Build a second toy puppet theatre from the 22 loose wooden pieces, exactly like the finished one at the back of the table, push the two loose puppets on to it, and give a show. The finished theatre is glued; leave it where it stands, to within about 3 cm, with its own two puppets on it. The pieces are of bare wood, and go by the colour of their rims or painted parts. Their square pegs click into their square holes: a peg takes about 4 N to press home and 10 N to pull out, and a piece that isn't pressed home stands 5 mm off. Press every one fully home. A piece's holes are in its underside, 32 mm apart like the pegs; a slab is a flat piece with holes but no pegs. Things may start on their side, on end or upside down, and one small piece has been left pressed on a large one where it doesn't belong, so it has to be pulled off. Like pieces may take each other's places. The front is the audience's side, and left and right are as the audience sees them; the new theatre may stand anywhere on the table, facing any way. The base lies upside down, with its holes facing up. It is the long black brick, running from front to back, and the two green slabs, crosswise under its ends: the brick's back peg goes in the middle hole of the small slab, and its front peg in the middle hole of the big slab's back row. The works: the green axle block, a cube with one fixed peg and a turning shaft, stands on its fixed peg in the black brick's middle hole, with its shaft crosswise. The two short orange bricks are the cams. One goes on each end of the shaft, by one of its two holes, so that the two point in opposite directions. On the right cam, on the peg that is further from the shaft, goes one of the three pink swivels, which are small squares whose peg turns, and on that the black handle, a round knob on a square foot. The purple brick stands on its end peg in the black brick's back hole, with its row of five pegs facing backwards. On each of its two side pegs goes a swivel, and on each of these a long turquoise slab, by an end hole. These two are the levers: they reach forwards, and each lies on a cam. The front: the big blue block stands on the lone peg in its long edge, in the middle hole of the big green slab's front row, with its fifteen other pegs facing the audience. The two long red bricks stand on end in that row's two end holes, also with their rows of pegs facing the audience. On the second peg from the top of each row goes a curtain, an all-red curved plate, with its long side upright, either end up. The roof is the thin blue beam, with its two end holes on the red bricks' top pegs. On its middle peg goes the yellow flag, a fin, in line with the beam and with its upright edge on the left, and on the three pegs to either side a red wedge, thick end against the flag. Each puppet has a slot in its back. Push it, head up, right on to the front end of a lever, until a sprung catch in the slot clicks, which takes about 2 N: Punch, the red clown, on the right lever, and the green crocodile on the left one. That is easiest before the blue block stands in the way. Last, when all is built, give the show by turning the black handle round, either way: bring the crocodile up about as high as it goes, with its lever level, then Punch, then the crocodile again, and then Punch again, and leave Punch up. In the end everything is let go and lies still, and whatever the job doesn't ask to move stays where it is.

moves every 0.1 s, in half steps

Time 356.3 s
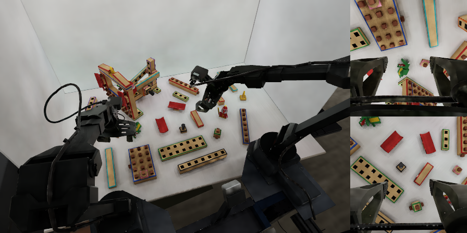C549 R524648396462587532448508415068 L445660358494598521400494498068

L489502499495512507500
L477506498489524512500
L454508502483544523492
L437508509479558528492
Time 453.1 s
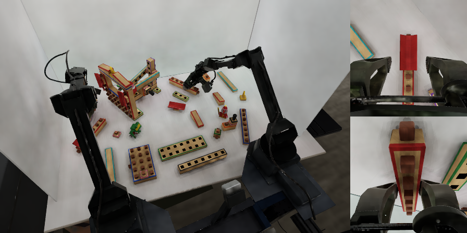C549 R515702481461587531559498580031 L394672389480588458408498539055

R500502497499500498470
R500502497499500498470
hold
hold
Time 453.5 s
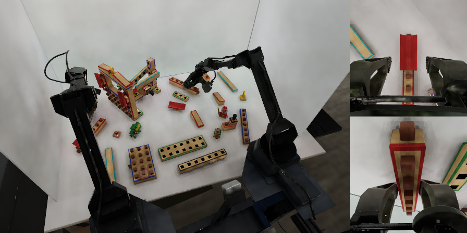C549 R515702481461587531559498581031 L394672389480588458408498539055

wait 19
R502478496
R505456493496500498490
R530428495499486490490
R554402501505474485490
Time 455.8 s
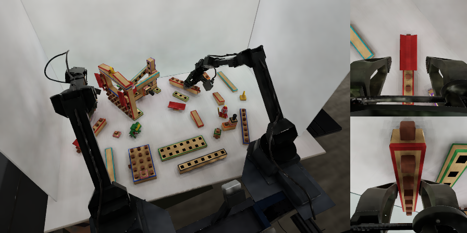C549 R516697479463589526554498584031 L394672389480588458408498539055

R598398500512454477490
R636404499514440470490
R657418489512434468490
R656426479511432467490
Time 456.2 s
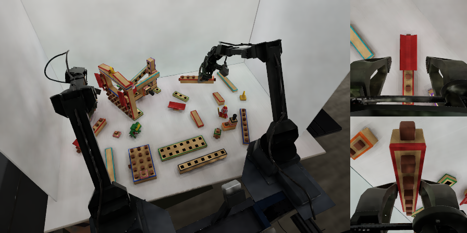C549 R534685477470593521521485597031 L394672389480588458408498539055

R650432466508428469490
R644436458504426470490
R644442450499426472490
R645446444496428471490
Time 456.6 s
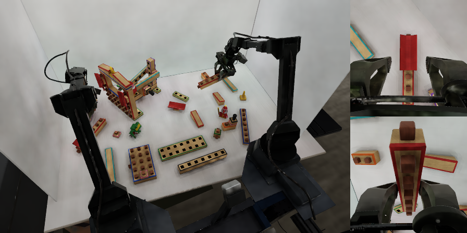C549 R558676471480597512470483594031 L394672389480588458408498539055

R641456434493428474490
R636464425490428477490
R630476415486430481490
R625486409483430480490
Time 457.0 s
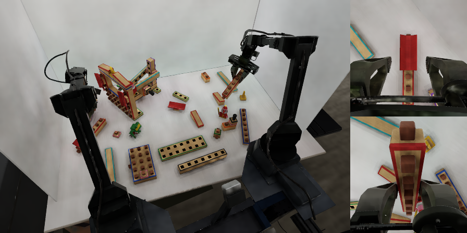C549 R583671457494600498424497564031 L394672389480588458408498539055

R616500395478432484490
R608506386475434487490
R599516375469436492490
R591520369466436495490
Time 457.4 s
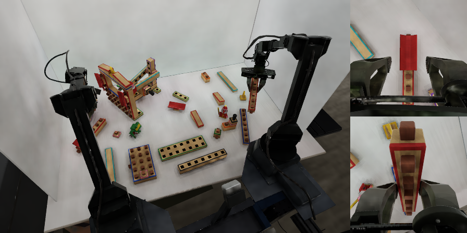C549 R600674437505598483403510524031 L394672389480588458408498539055

R580526363466438500490
R571532359466440503490
R563542359464442507490
R555550358464442510490
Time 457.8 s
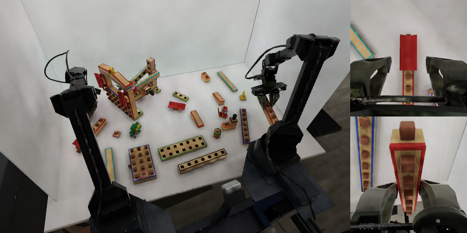C549 R611681414514593466402508481031 L394672389480588458408498539055

R539568380469456510490
R527582403475468508490
R514580430480484504490
R507568449483496502490
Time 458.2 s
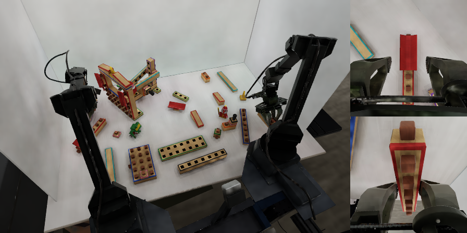C549 R615693402518589459407501462031 L394672389480588458408498539055

R503540466487500500490
R502520475490502501490
R503508479493502501490
R503506479494502500490
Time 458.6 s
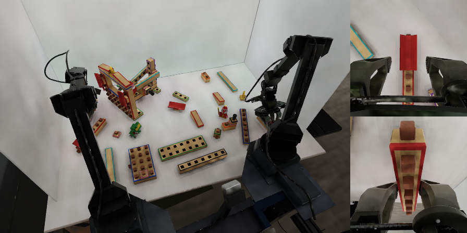C549 R615696400518589457408500462031 L394672389480588458408498539055

R503506482494502500490
R501506480494502500490
R501504483494502500490
R501502489
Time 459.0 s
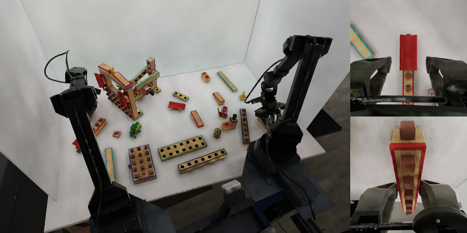C549 R615697399518588456407500462031 L394672389480588458408498539055

R502500493
hold
hold
hold
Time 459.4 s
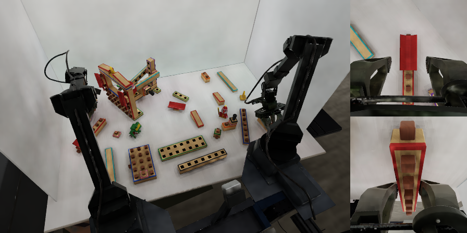C549 R615697398518587455407500463031 L394672389480588458408498539055

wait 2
R501506502
R501512504
R501516504
R502514509
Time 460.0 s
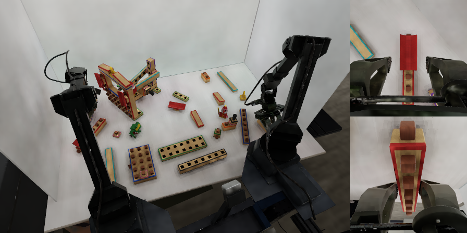C549 R615699397518587454407499463031 L394672389480588458408498539055

R501514510
R502514511
R502512514
R502510511
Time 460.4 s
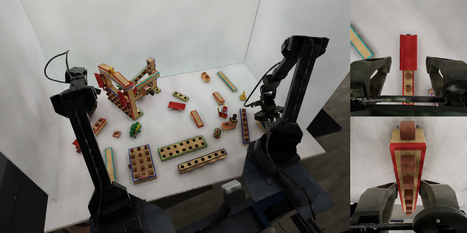C549 R615701397518587453407499463031 L394672389480588458408498539055

R502508514
R502508511501500502490
R502506511
R500500500500500500490
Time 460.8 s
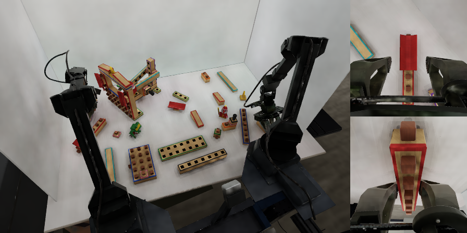C549 R615702397518586453407498463031 L394672389480588458408498539055

R500500500
R498498501
R498496504
R498498504
R498498504
R498498504
R498498504
R498498504
R498498504500500500514
R500498503500500500514
R500498506503500500512
